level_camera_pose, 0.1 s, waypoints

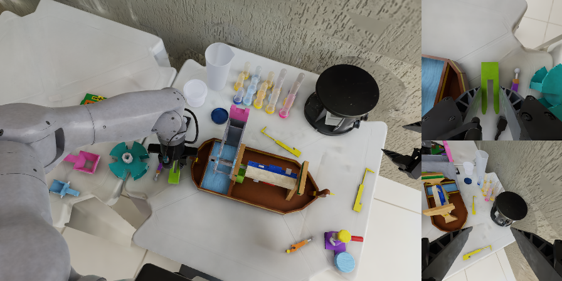R 419 604 259, -27 76 59, 69 -27 67, 70. L -110 865 280, -1 96 -28, -100 2 10, 30. Camera 897, 0 92 39, 100 0 0
R605651315473576559569473567070 L473716320499596472400502510030

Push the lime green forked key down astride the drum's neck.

R602650312469574560559465573048 L473708320504595468400505505000
